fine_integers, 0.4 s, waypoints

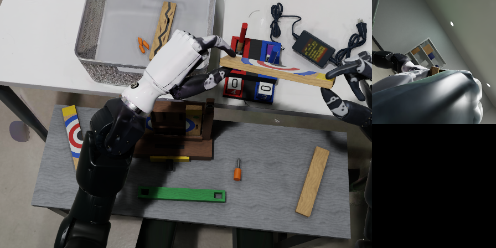R 428 -125 355, -21 92 33, 56 -16 81, 12, tips -29 91 165, -31 130 175, -32 98 117, -51 101 113, -69 103 108. L 481 1 306, 23 -94 -25, 69 -3 72, 11, tips -12 103 166, -14 136 176, 0 104 118, 20 108 119, 38 109 119. Camera 150 50 875, 36 3 -93, 8 -100 0
42783,-12451,35506,-2438,-15194,-20004,1211,-2880,9091,16534,-3087,12977,17455,-3249,9778,11677,-5119,10053,11295,-6885,10289,10761,48124,140,30579,16278,8525,-3449,1089,-1206,10268,16647,-1387,13640,17615,18,10426,11762,1981,10761,11923,3758,10940,11943

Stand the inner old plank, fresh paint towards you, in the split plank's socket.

42990,-12456,35427,-2477,-15144,-20008,3159,-2899,8725,16663,-3116,13465,17607,-3249,9778,11677,-5119,10053,11294,-6885,10290,10761,50317,22,30987,15058,8931,-1814,0,-1207,10264,16648,-1387,13630,17611,18,10426,11761,1980,10763,11917,3758,10940,11943
